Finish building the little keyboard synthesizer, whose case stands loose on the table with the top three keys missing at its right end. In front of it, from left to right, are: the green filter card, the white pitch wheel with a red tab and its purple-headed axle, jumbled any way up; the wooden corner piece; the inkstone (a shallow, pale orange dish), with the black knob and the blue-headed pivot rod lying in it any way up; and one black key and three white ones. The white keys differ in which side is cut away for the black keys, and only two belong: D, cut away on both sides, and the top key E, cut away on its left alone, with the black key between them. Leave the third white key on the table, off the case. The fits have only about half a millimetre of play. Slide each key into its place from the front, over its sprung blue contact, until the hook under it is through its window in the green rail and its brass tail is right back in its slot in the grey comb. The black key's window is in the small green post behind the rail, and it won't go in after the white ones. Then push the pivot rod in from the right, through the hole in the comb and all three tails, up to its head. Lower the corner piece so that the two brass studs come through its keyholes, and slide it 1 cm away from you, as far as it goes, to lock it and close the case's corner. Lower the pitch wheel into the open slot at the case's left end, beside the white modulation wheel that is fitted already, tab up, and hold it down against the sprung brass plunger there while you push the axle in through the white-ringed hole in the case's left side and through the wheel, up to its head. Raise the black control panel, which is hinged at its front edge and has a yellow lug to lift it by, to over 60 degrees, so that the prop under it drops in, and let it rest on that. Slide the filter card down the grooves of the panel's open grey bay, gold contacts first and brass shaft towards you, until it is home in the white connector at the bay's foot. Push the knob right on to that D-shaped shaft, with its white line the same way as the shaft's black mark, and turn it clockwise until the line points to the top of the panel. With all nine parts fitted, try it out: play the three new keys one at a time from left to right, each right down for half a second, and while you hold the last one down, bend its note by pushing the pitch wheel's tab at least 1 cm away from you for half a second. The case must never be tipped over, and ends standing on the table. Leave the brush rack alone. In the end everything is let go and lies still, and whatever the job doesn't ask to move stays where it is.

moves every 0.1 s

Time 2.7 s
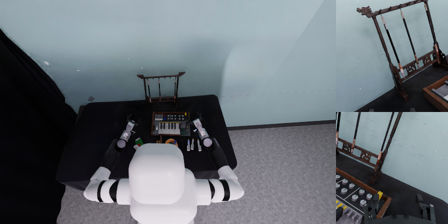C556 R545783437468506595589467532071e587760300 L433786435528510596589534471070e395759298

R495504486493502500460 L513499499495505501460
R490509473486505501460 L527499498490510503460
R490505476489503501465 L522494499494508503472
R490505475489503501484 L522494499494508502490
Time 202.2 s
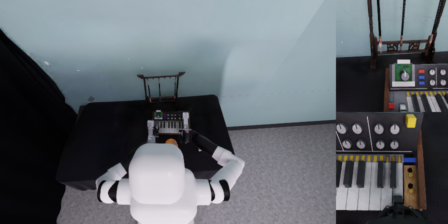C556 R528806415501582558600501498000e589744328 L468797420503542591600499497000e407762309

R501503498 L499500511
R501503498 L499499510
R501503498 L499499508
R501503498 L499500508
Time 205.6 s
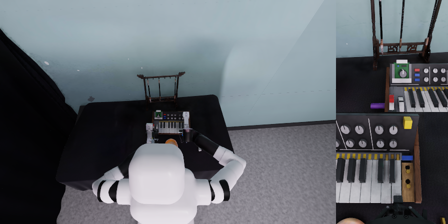C556 R529801412501583556600501498000e592742327 L467790410503542591600499497000e403762304

R507478492 L501501498
R506483492e512488499 L501501498
R506486493e511487500 L501501498
R506487496 L501501498
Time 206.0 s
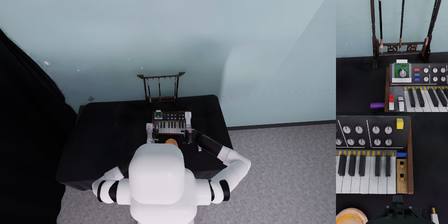C556 R532795408501583557600501498000e596738326 L467790410503542591600499497000e403762304

R504489497
R503490497
R503490498
R503491498e506489502
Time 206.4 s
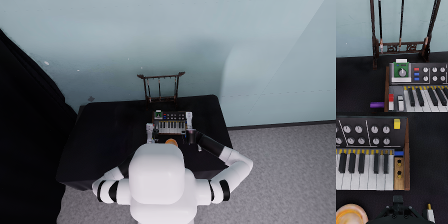C556 R533793406501583556600501498000e598737325 L468790410503542591600499497000e403762303

R502491497e507488503
R502491500
R501494501
R500496501
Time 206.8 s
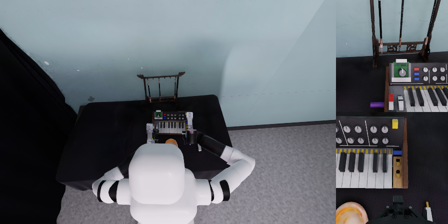C556 R534792405501582557600500498000e599734325 L468790410503542591600499497000e403762303

R499496501
R500496502
R499496502
R500497501
R500498501
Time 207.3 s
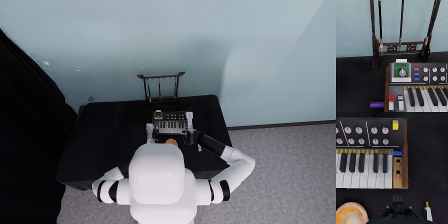C556 R533791405501582557600500498000e600734326 L468790410503542591600499497000e403762303

hold
hold
hold
hold
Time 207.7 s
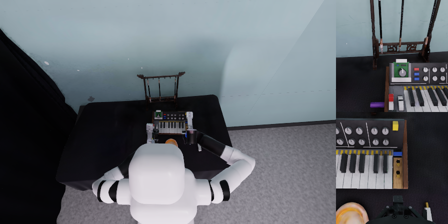C556 R533791406501582557600500498000e600734326 L468790410503542591600499497000e403762303

hold
hold
hold
hold
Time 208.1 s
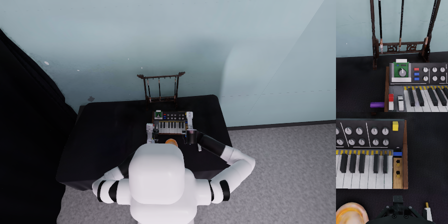C556 R533791406501582557600500498000e600734326 L468790410503542591600499497000e403762303

hold
hold
hold
hold
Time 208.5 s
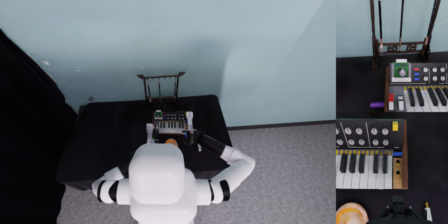C556 R533791406501582557600500498000e600734326 L468790410503542591600499497000e403762303

done
